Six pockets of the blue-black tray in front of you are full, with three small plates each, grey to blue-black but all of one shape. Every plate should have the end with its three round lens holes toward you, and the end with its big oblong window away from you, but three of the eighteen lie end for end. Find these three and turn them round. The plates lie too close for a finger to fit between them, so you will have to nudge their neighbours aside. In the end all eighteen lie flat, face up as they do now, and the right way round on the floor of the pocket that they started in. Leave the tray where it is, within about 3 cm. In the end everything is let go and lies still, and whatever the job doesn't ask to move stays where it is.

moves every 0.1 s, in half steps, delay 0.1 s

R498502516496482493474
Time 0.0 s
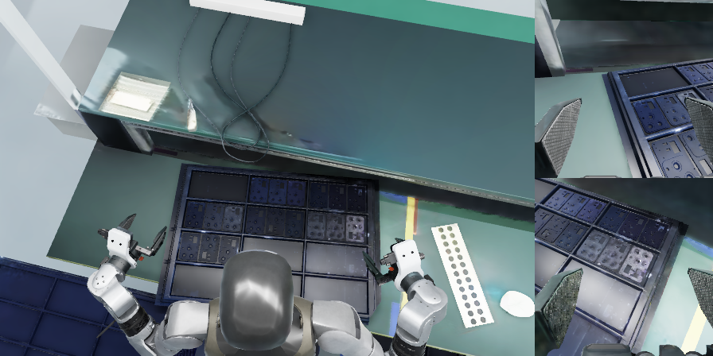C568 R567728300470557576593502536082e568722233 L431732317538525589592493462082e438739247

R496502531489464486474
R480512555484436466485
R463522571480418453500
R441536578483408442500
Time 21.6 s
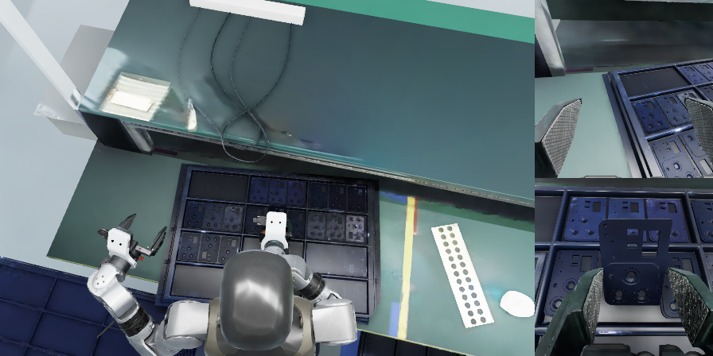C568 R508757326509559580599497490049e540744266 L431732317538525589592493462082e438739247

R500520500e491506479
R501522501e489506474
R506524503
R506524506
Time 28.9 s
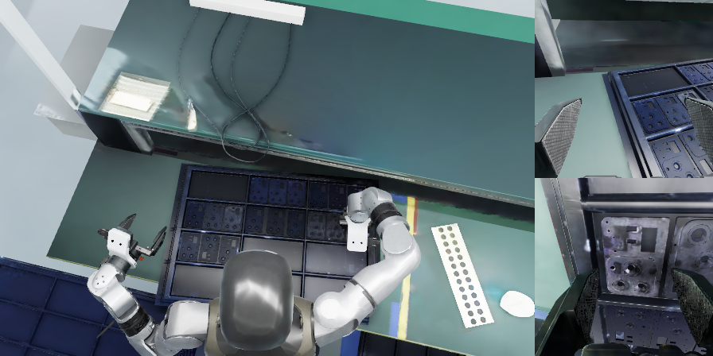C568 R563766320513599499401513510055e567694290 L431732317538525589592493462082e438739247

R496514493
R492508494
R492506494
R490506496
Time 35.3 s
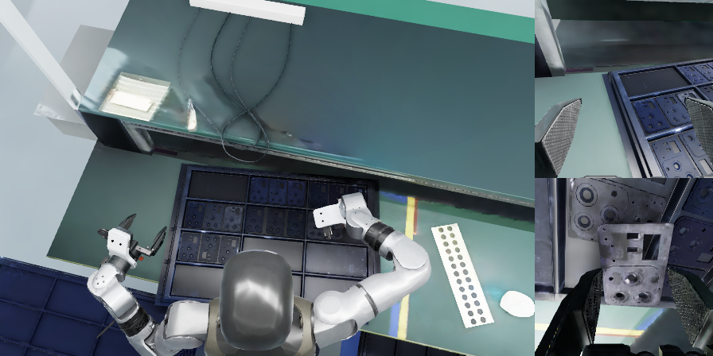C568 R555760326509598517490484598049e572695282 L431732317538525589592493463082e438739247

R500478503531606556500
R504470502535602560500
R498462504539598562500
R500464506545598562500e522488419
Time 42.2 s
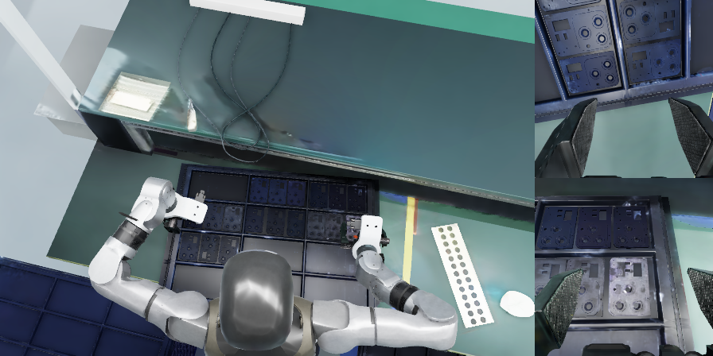C568 R563751320510563577599499489082e579692255 L449747316511599488468492406056e423700281

L549548473507618507500
L547542474510618496500e512504519
L540534476509618480500e505494509
L536530471506618472500
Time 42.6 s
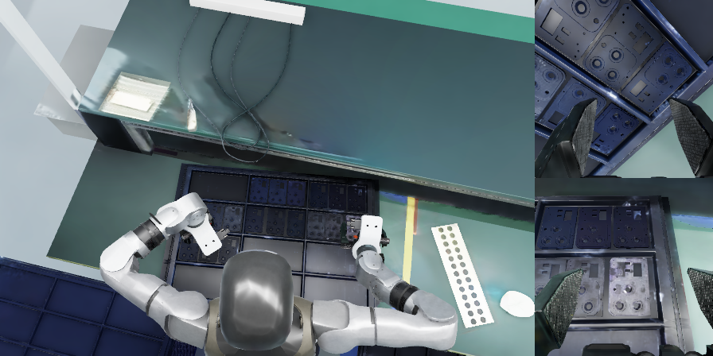C568 R563751320510563577599499489082e579692255 L457757310497599488414491450056e425704285

L520522475501596472500
L512510483501574475500
L507508496502540484500
L504512504503516492500
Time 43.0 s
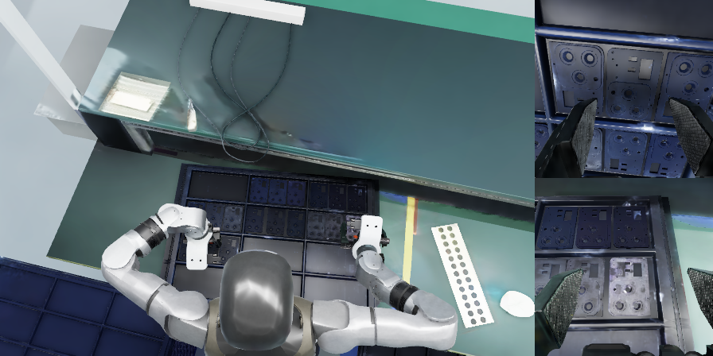C568 R563751320510563577599499489082e579692255 L460762305506599486400506503056e426704286

L505506511504502496500
L504498513
L505494514
L505494514
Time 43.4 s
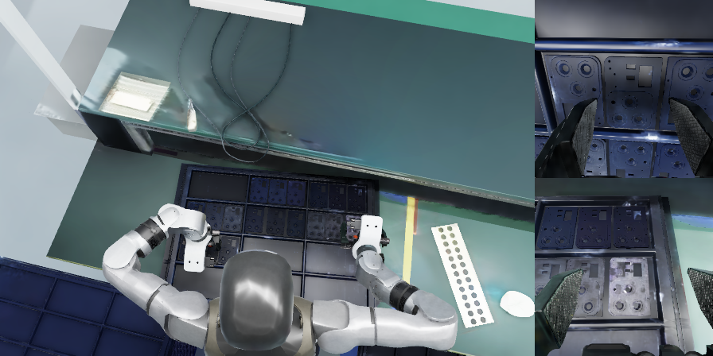C568 R563751320510563577599499489082e579692255 L460763304507599486401508507056e426705286

L505492514
L505492511
L504494510
L504496507
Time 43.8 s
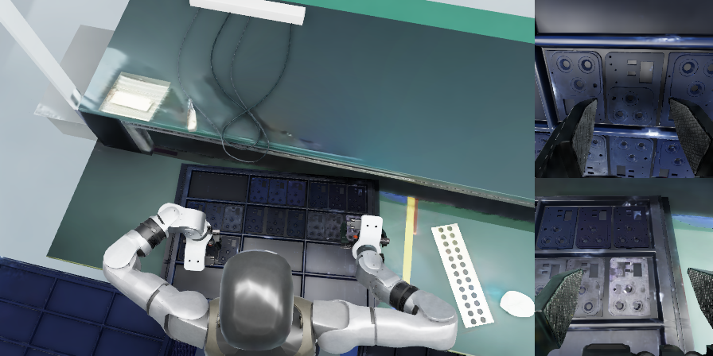C568 R563751320510563577599499489082e579692255 L460763305507599487401508507056e426705286

L501496504
hold
hold
hold
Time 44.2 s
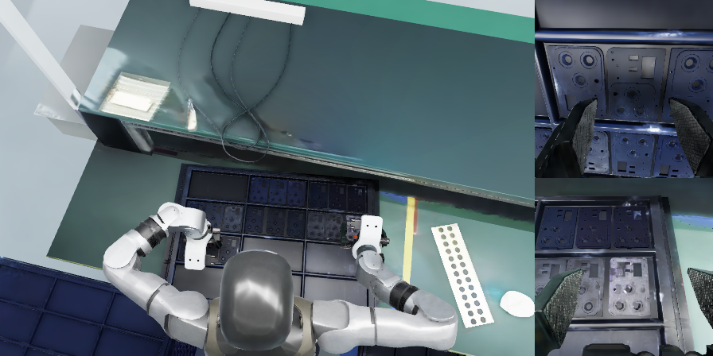C568 R563751320510563577599499489082e579692255 L460763306508599488401509507056e426705286

hold
L499512499
L499526499
L497526500
L499518501
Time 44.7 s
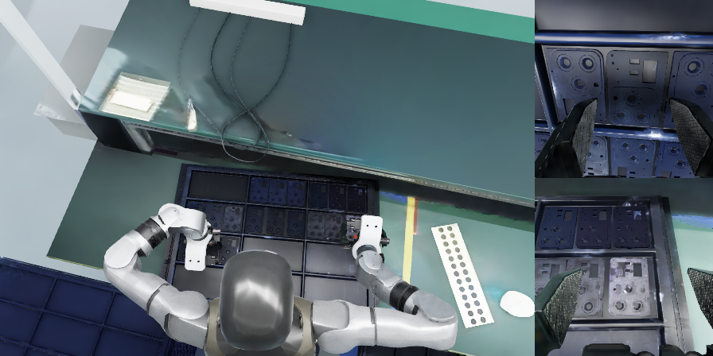C568 R563751320510563577599499489082e579692255 L460765306508599487401509506056e426706286

L499514501
L500516500
L497512500
L494506500
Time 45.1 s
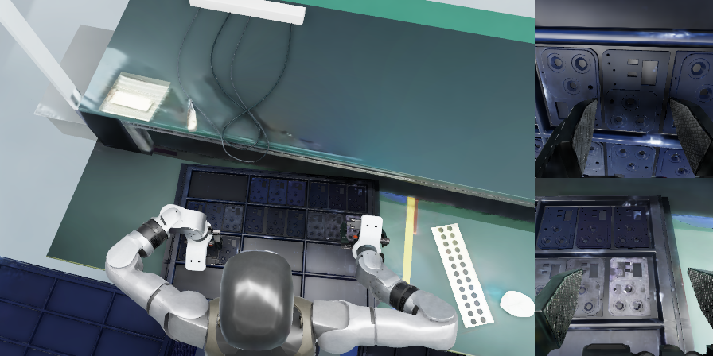C568 R563751320510563577599499489082e579692255 L460767306508599488401509506056e426707286

L493504498
L492504497
L490506498
L487506498
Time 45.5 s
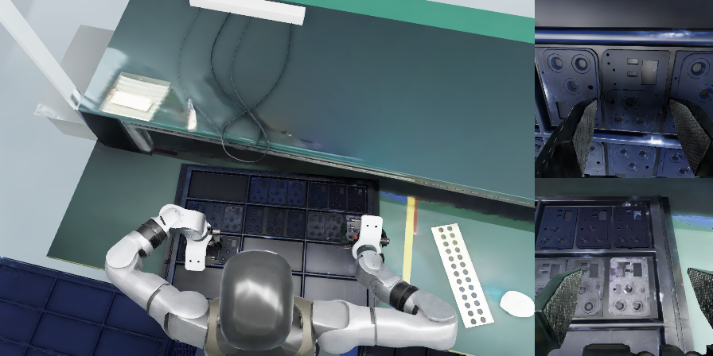C568 R563751320510563577599499489082e579692255 L460767306509599488401510507056e426707286

L487506498
L486506497
L484506498
L484506498
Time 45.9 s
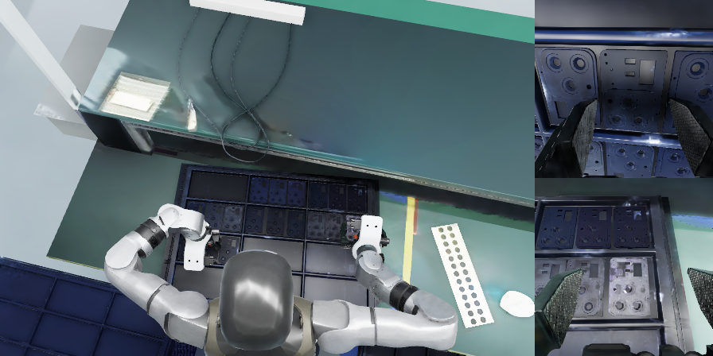C568 R563751320510563577599499489082e579692255 L459767306510599488401511507056e426707286

L484506498
L484506498
L484506498
L486506497
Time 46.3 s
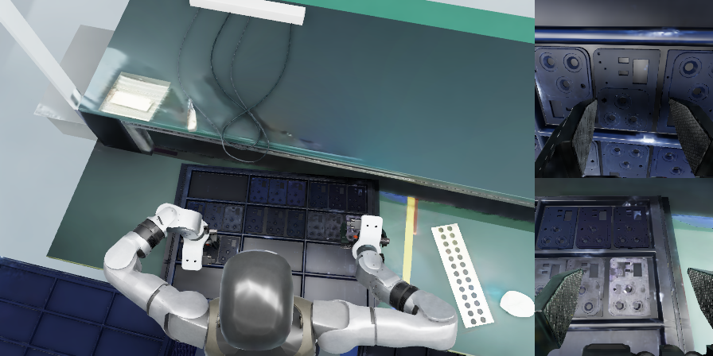C568 R563751320510563577599499489082e579692255 L458767306510599488401511507056e426706286

L493496496500502511500
L503488494501502518500
L517488492501502530500
L530492488499504534500
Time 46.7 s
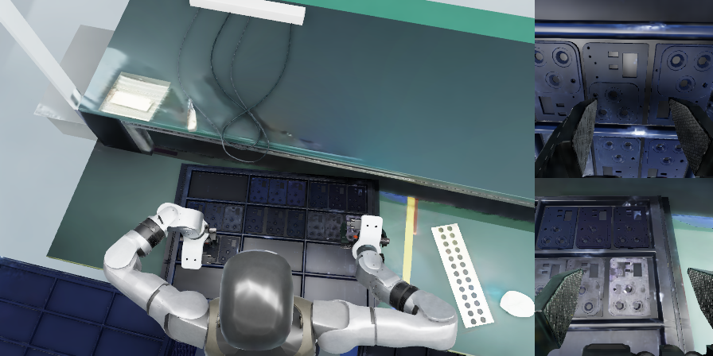C568 R563751320510563577599499489082e579692255 L457765307502599490400503507056e427706287

L519502488499502525500
L504510490498500513500
L496512493
L497514497e504486507
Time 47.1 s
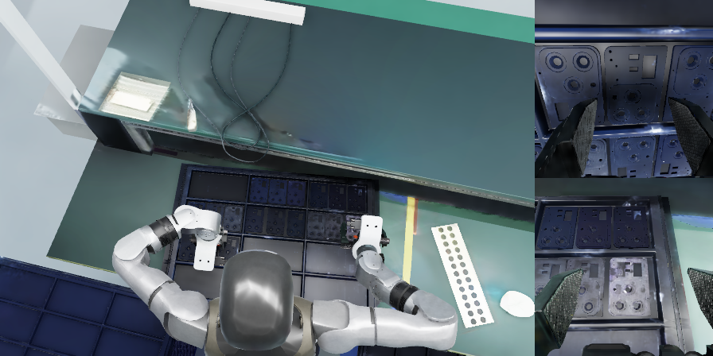C568 R563751320510563577599499489082e579692255 L461765306491599490401491508056e430707290

L497514500e505484509
L496516498
L494516494
L500510497
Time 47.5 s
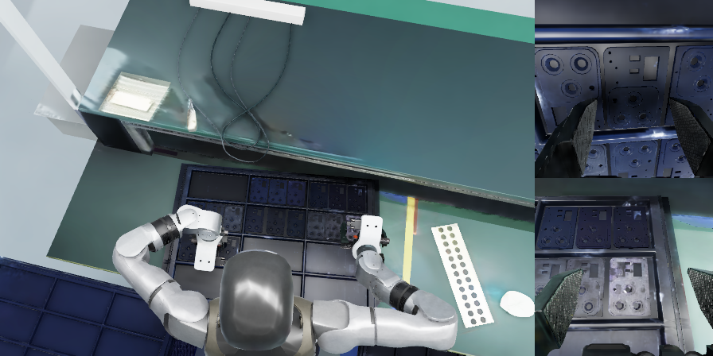C568 R563751320510563577599499489082e579692255 L461766307490599490401491508056e431705291

L504506496
L506506494
L504506493
L507506493e505490509
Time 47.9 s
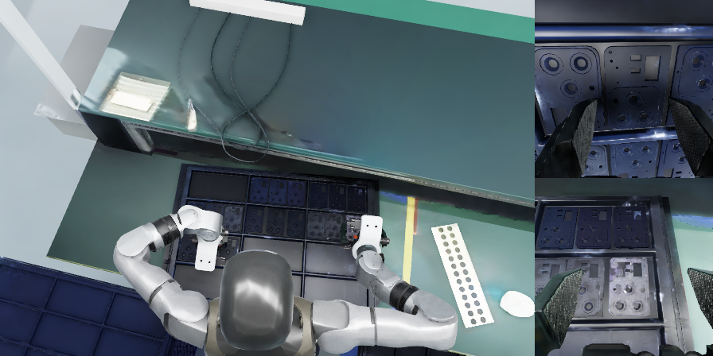C568 R563751320510563577599499489082e579692255 L461767307489599490401490508056e431705292

L509506492e507488510
L509506489
L507506487
L510506488
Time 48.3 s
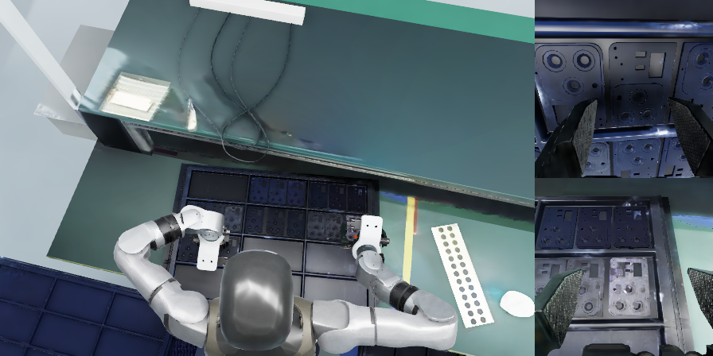C568 R563751320510563577599499489082e579692255 L462766307489599491401489507056e432704293

L510506488
L510506488
L510506488
L510506488
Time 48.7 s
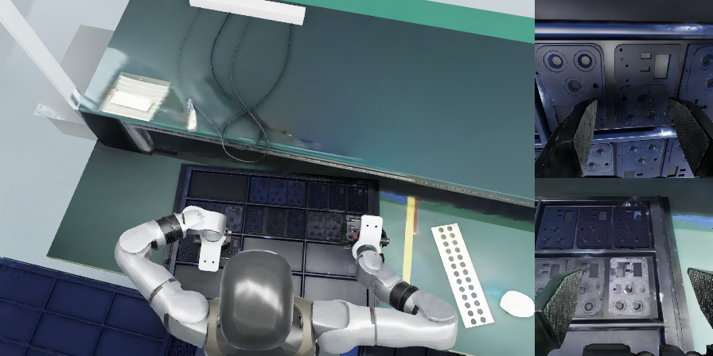C568 R563751320510563577599499489082e579692255 L463766307489599491401489507055e432704293

L503496489496502493500e494486497
L495488489495502483500e483478485
L482490492495502483500
L477496497496502487500
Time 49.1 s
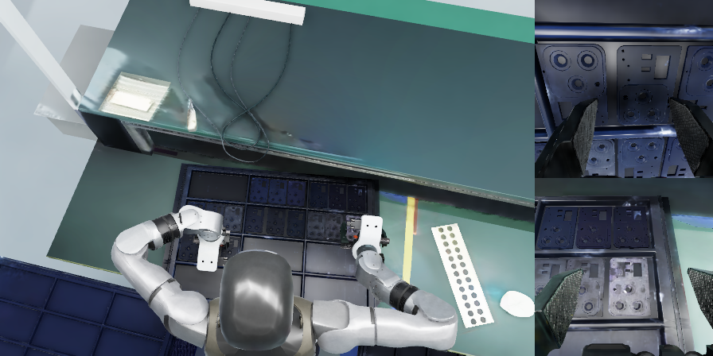C568 R563751320510563577599499489082e579692255 L462765306495599490400495506055e431702292

L487504501497504494500
L491512503
L497512500
L499508499
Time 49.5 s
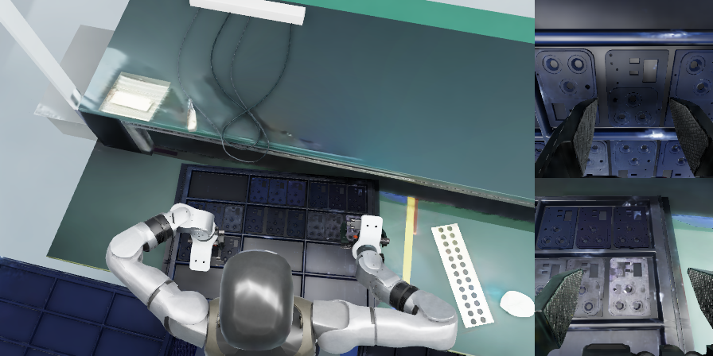C568 R563751320510563577599499489082e579692255 L461765306499599488400500508055e429701290

L499504499
L499504499
L499504499
L499504499
L497504497
hold
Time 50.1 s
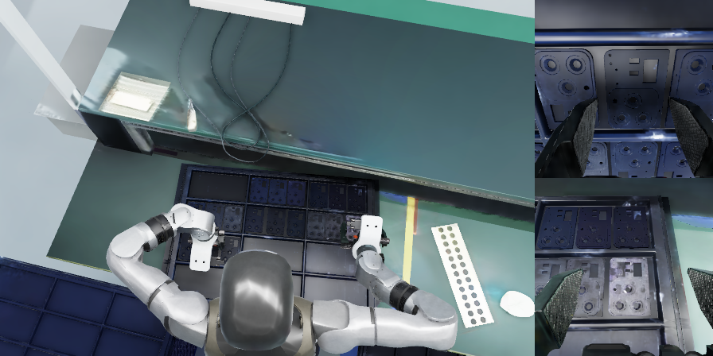C568 R563751320510563577599499489082e579692255 L461766306499599489400500508055e429701290

hold
hold
hold
L500498500500498489500
L499496499499496479500
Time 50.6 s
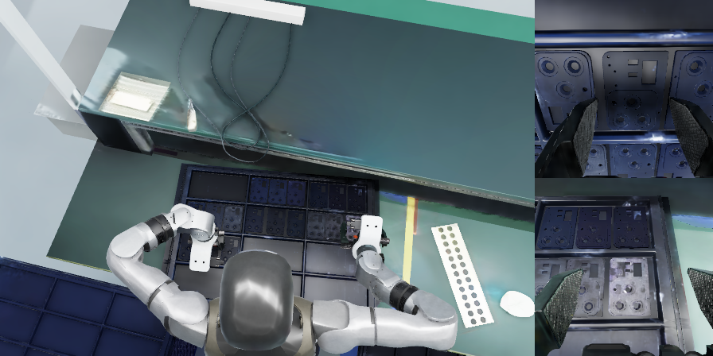C568 R563751320510563577599499489082e579692255 L460766306499599488400500508055e429701290

L499498501499498482500
L501500504500500492500
L503506506
L503510503
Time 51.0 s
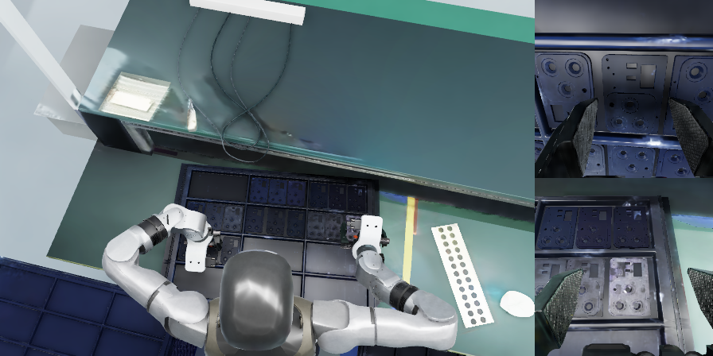C568 R563751320510563577599499489082e579692255 L460767305507599487401508507055e427701288

L500508503
L497504503
L496504501
L494504503
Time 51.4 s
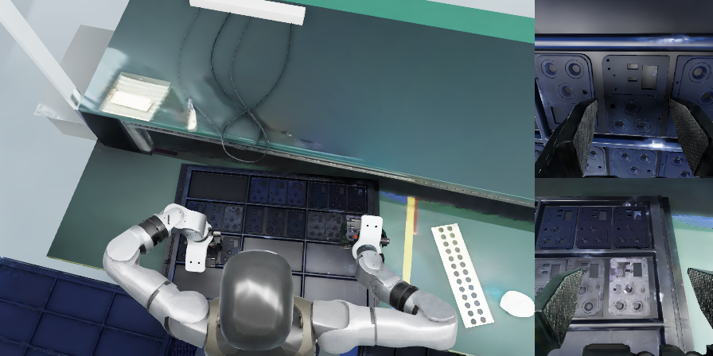C568 R563751320510563577599499489082e579692255 L460767305508599487401509508055e427701288

L491504503
L489504503
L487504504
L486504502
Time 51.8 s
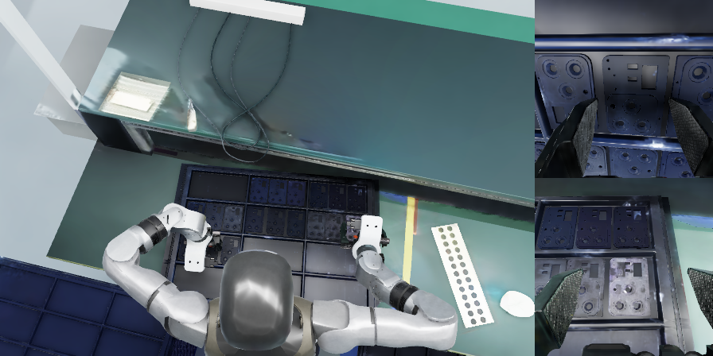C568 R563751320510563577599499489082e579692255 L460767305510599486401511509055e427701288

L484506504
L483506502
L482506504
L479506504503496506500
